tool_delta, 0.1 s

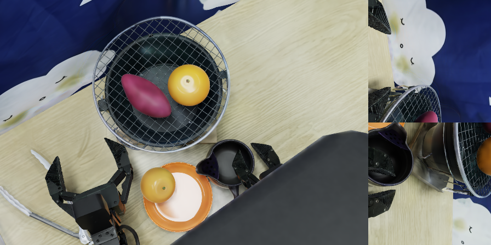R 133 936 88, -29 67 68, 89 -6 45, 27. L -201 855 99, -37 35 86, 93 5 38, 93. Camera 1007, 0 99 16, 100 0 0

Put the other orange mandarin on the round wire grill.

R500500500500500500501 L452527461480497521501
